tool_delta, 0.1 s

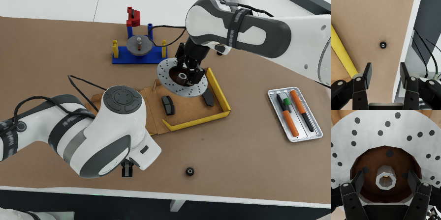R 80 662 494, -27 94 -19, 35 -9 -93, 73. L -86 707 210, -7 100 -4, 6 -4 -100, 50. Camera 837, 3 87 49, 100 -4 0

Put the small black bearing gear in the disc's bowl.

R531497515509521502515 L496498546505500495501
